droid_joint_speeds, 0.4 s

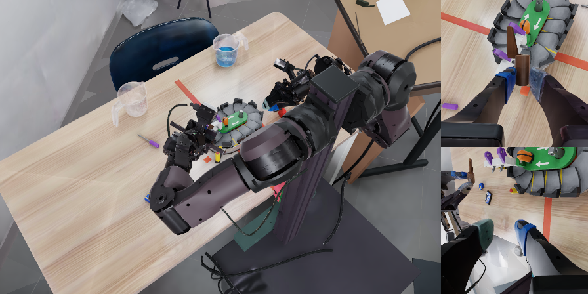R joints -10 18 5 122 65 -20 -68, 232 -59 194, 35 68 -64, -1 -68 -73, 22. L joints -39 -61 65 97 -39 -27 10, 287 104 156, 37 -67 -64, -91 -40 -11, 14. Camera -261 462 1105, 43 -31 -85, -59 -81 0

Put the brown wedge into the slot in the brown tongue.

[0.00, 0.00, -0.01, 0.00, 0.00, -0.01, 0.00, 0.78, 0.24, 0.02, 0.05, 0.26, 0.24, 0.28, -0.31, 1.00]
